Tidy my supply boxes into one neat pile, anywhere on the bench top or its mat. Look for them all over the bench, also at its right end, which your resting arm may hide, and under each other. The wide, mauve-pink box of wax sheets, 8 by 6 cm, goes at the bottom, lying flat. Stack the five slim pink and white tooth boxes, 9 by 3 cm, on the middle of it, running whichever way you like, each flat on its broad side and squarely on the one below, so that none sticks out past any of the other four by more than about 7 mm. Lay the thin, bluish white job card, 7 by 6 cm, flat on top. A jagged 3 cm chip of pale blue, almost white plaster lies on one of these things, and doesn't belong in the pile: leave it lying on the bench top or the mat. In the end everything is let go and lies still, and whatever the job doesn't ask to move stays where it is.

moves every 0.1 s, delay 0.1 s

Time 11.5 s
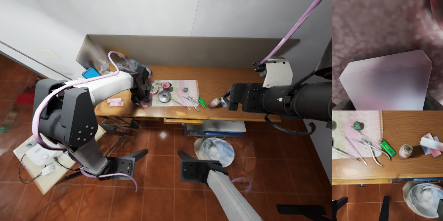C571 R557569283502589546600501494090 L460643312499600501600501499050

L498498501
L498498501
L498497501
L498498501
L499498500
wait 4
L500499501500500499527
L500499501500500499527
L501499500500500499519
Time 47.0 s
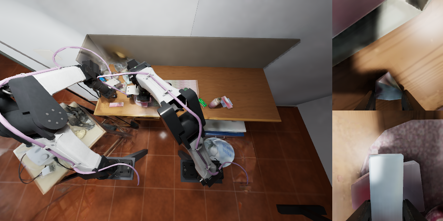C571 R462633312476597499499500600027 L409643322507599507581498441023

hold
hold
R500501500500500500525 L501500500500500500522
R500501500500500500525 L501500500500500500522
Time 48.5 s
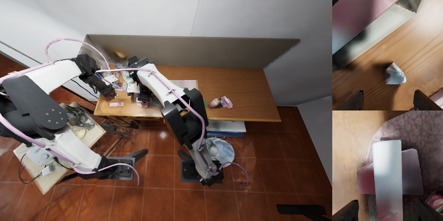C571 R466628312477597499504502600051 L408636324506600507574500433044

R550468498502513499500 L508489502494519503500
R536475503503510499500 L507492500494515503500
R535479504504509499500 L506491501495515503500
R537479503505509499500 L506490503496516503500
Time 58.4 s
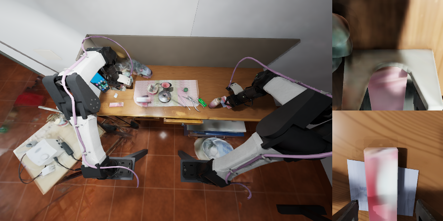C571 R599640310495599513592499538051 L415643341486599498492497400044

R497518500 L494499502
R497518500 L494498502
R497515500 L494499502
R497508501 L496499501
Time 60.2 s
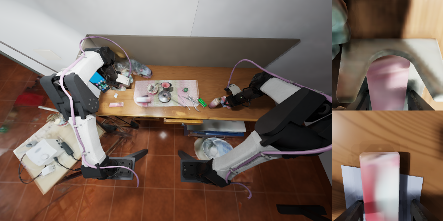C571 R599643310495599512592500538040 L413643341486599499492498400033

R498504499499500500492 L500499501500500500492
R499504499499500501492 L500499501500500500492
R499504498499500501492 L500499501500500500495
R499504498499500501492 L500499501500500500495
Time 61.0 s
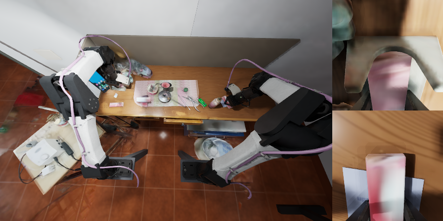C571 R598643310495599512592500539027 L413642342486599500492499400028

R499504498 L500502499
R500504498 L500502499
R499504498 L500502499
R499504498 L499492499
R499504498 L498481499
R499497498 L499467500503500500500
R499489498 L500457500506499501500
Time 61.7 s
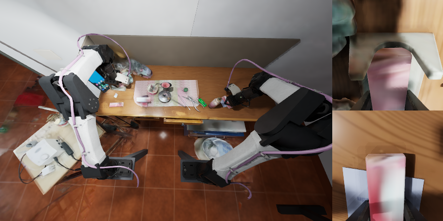C571 R598643310495599512592500539028 L412639342486599500492499400028

R500483498 L500454498507499501500
R493465507499495501500 L505440495509498501500
R487448516500490500500 L510433492511498501500
R480448527502488499500 L520450484509497500500
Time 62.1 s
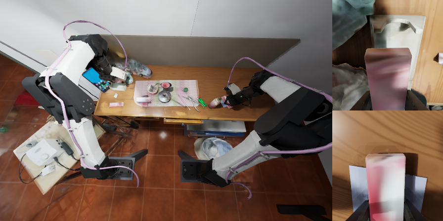C571 R597640311494599510592502540028 L412625343486599508492507401028

R472459528501487500500 L531469479507497500500
R468473523498488501500 L539487478505497499500
R477484512497491502500 L530496490505497499500
R476485509498492501500 L528502493506496499500
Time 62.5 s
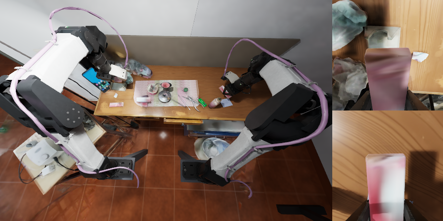C571 R589630323494599512585499552028 L421615334486598511492510401028

R472482509499492501500 L527505492506495499500
R467479515500490500500 L532508486506495498500
R474480514501492500500 L528502493506496498500
R471480505501492500500 L529502494506496498500
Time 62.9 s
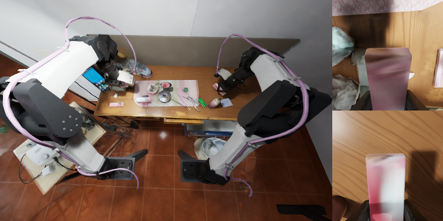C571 R579628327492599509580501560028 L430619328486599510493509401028

R470481496500492500500 L530504493505495498500
R464479492500491500500 L535508485502495498500
R472475494502493500500 L529505489502496498500
R470467493505492499500 L529505489501496498500
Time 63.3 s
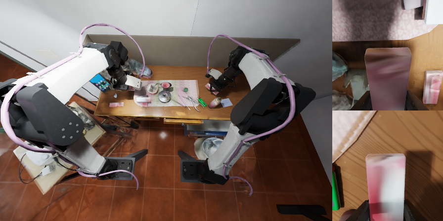C571 R568630327490599504574505567028 L440622324487599509494509401028

R470461492506492499500 L529506487500495499500
R465461489506490499500 L534508482498495499500
R474464495507492499500 L529506485498496499500
R471467494507491499500 L528509482496495500500
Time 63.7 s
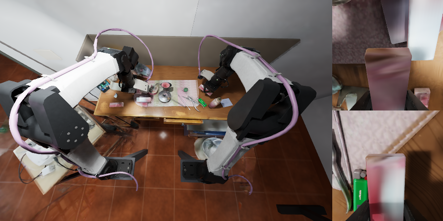C571 R557627324489599502568505573028 L449624320487599508495507400028

R471468492506492500500 L528513479494494501500
R465467490506490500500 L533517474491494501500
R473468494507492500500 L527517478492496501500
R471468493507492500500 L516514486494496501500
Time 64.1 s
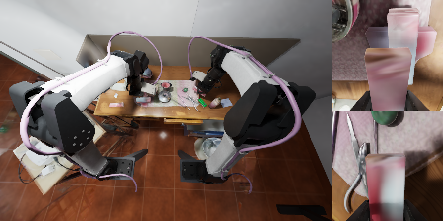C571 R546625321489599501561506579028 L458625315486599504496503400028

R470469492506492500500 L505509494497495500500
R464468490506491500500 L502506497498496500500
R472469493506493500500 L501506498498497499500
R474470491506494501500 L501506498498497499500
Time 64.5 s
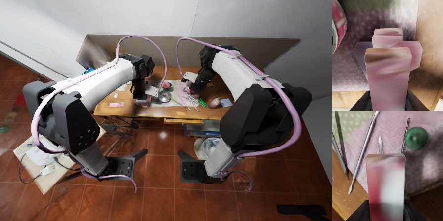C571 R535622318489599501552505585028 L461627313485599501497501400028

R479471491505495501500 L501506499498497499500
R480472490505496501500 L501505499
R479472492505496501500 L501504499
R482472492504496501500
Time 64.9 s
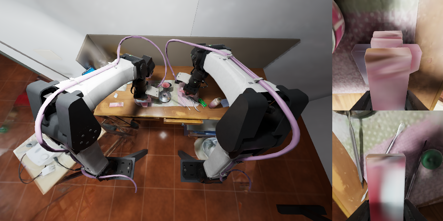C571 R527620316489599501546504589028 L461628312485599499499499400028

R487473493504497501500
R493474494504499501500
R497474497505500501500
R500474498505501501500
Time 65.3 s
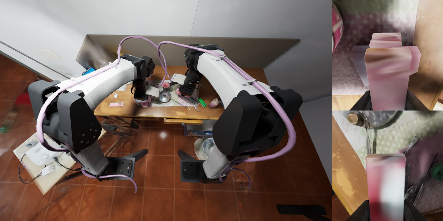C571 R522620315489599500542504591028 L461628312486599499499499400028

R502474498505501501500 L500503500
R502474498505501501500 L500506500
R502474498505501501500 L500509500
R502476499505501501500 L500511500
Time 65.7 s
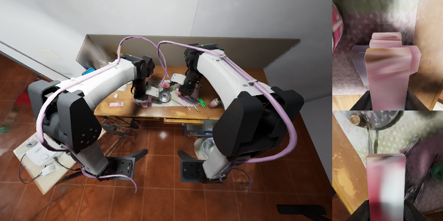C571 R522618314489599501542504591028 L461628312486599499500499400028

R501484500503501501500 L500514500
R501493501 L500513499
L500510500
R500501502 L500507500
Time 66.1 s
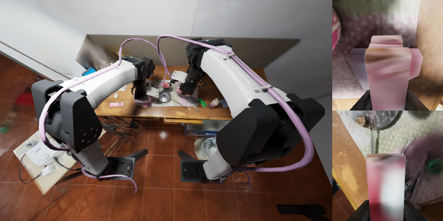C571 R522613314488599504542501591028 L461630312486599499500499400028

R500501502 L500506500
R499501502 L500506500
R499502502 L500506499
R499502501 L500505499
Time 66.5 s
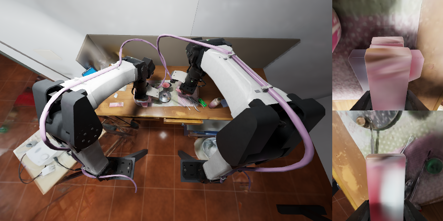C571 R522613314488599505542501591028 L461631312486599499500499400028

R500503501 L500503500
R500503501
R500503501
R500503501
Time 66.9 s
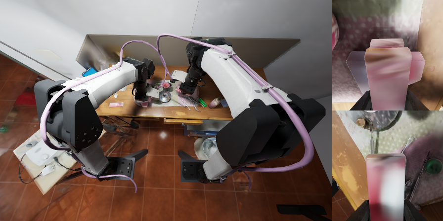C571 R522612314488599505542501591028 L461632312486599499500499400028

R500503501
R500503501
R500502501
R500502500
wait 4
L498499500
L496499500
L495499500
L495500500
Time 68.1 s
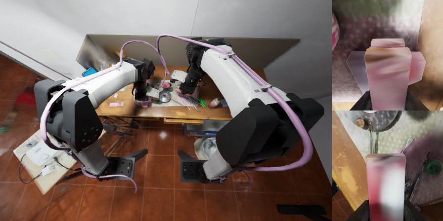C571 R522613314488599505542501591028 L461632312486599499500499400028

L496500499
L498500499
hold
L499498501
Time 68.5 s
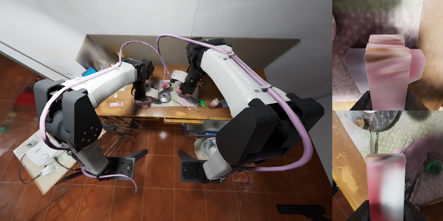C571 R522613314488599505542501591028 L460632312486599498501498400028

L499498501
L499498501
L499498501
L500498501
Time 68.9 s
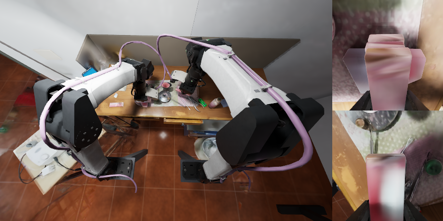C571 R522613314488599505542501591028 L460633312486599498500498400028

L500497501
L500497501
L500498500
L500497500
L500498500
L500497501
L500497501
L500497501
L500497501
L500497501
L500498501
hold
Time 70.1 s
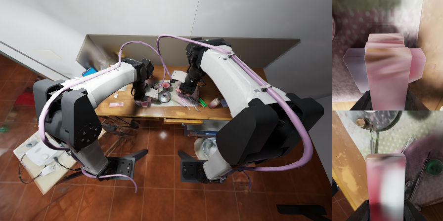C571 R522613314488599505542501591028 L460632312486599498500498400028

hold
hold
hold
L500500500500500500516
L500500500500500500516
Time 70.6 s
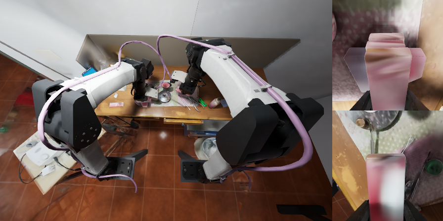C571 R522613314488599505542501591028 L460632312486599499500499400030

L500500500500500501511
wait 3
L501491500
L501481500
L492470499500500497500
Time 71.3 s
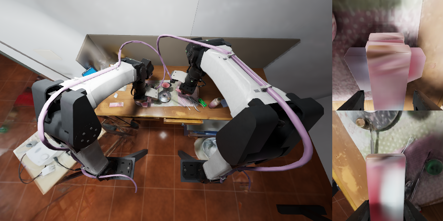C571 R522613314488599505542501591028 L460632312486599499500499400043

L482463497500500495500
L480467495499500495500
L472478493498500493500
L469491491497501492500
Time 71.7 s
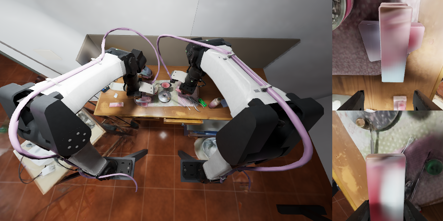C571 R522613314488599505542501591028 L454621313489599502502502400043

L466499490496502491500
L463503491497502491500
L465505495498503490500
L469507495499504490500
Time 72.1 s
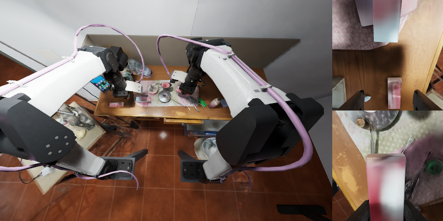C571 R522613314488599505542501591028 L440619311495600499505499400043

R486503500500496500500 L469507497500504489500
R472506500501493500500 L468507497501504489500
R463509500501492500500 L468506497501504489500
R455510501501491500500 L468505497501504489500
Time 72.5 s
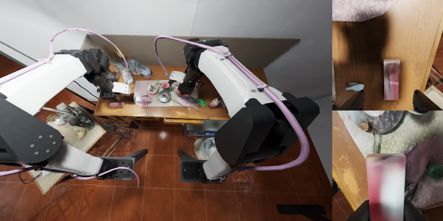C571 R518614314488599504539501592028 L427621309502600498506498400043

R456510502501491500500 L468505497501505489500
R459508504501492500500 L470506497501505489500
R459505507503492500500 L469507496501505488500
R457503507504492501500 L468508497500504488500
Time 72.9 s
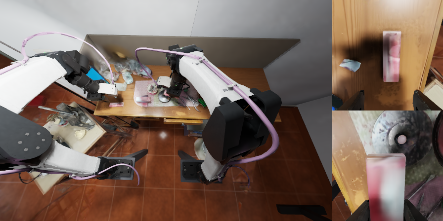C571 R504619312488599500529503596028 L413621308510600500507499400043

R458503506503492501500 L469510498499504488500
R457504506503492501500 L483510499498504490500
R456505506503492501500 L499511497497505492500
R459505504502492500500 L509509497497505493500
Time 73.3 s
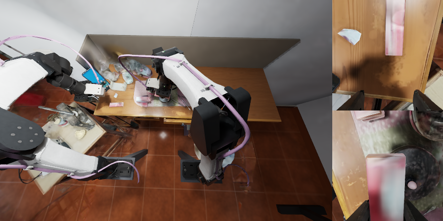C571 R491621312487599501520502598028 L400621307515599503507502400043

R457505503502492500500 L512508499497504494500
R457505502501491500500 L511508499497503494500
R460505501501492500500 L511508499497502495500
R464504499500492499500 L509507499497502495500
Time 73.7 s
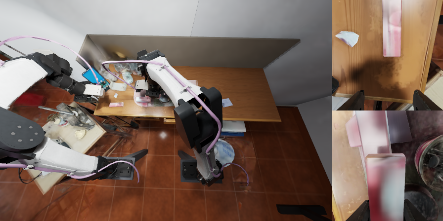C571 R477624313486599501510500599027 L401622307518598502505501400043

R469504498500493499500 L506504499498501497500
R474503498500494499500 L503501500
R479502497499495499500
R484502497499496499500
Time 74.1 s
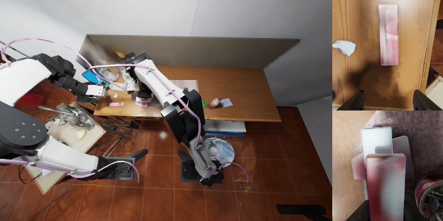C571 R466626314486599500503500600028 L403623307521598499503498400043

R487501498499497499500
R492500496
R495499497
R498498497
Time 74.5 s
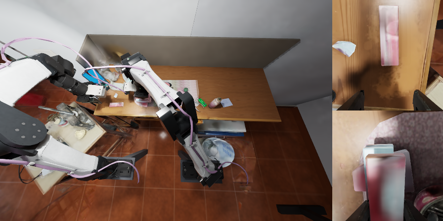C571 R463627313486599500501501600028 L403623307521598499503499400043

R498498498
R497498499
R497498499
R497502499
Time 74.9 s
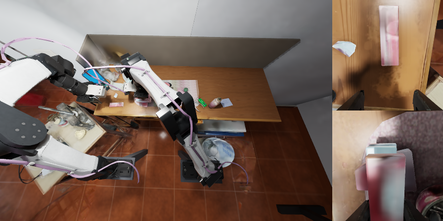C571 R463627313487599499500501600028 L403623307521598499503499400043

R498506499
R499509499
R500512500
R500514500
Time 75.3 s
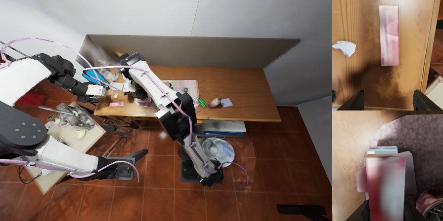C571 R462627313487599499500501600028 L403623307521598499503499400043

R499510501
R499506502
R499504502
R499504501
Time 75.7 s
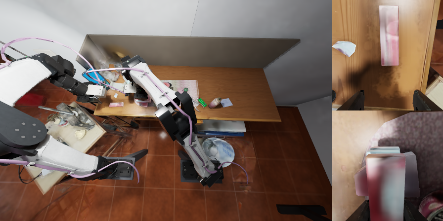C571 R462629313487599499500501600028 L403623307521598499503499400043

R500504501
hold
hold
hold
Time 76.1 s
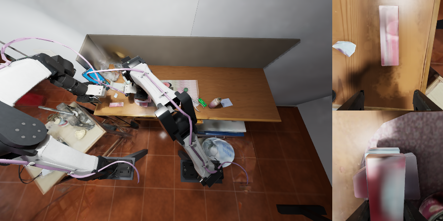C571 R462630313487599499500501600028 L403623307521598499503499400043

hold
R501499499500500500525 L500500500500500500509
R501498499500500500525 L500501500500500500509
R501488499500500500515 L500501500500500500505
R500476501 L500501500
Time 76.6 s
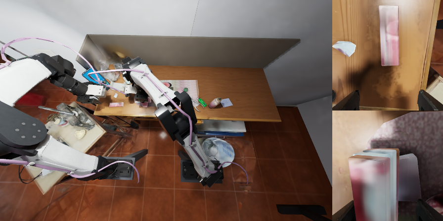C571 R462631312487599498500502600052 L403623307521598499503499400052

R509464501501504500500 L500500500
R519458501501507500500
R528462497499509498500
R538461497500511499500
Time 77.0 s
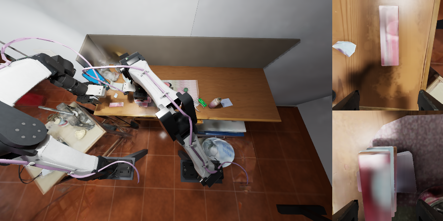C571 R463626312487599499501502600052 L403623307521598499503499400052

R547462500502513500500
R552467500502513500500
R536474506504510501500
R532478508506509502500
